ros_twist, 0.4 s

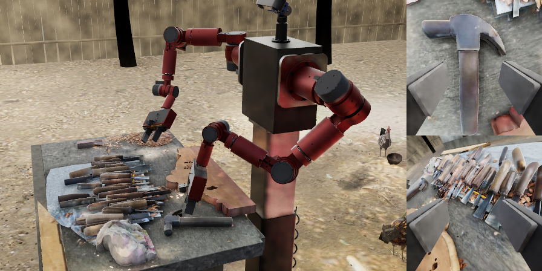R 446 -325 138, 59 55 -59, 46 -83 -30, 61. L 442 205 75, 26 -9 -96, -32 -95 0, 61. Camera 910 1612 876, -33 -88 -34, -94 35 0

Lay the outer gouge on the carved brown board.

right_twist: {linear: {x: 0.005, y: -0.011, z: 0.001}, angular: {x: -0.04, y: 0.00, z: -0.01}}
right_gripper: {position: 0.061}
left_twist: {linear: {x: 0.000, y: 0.000, z: 0.000}, angular: {x: 0.00, y: 0.00, z: 0.00}}
left_gripper: {position: 0.060}
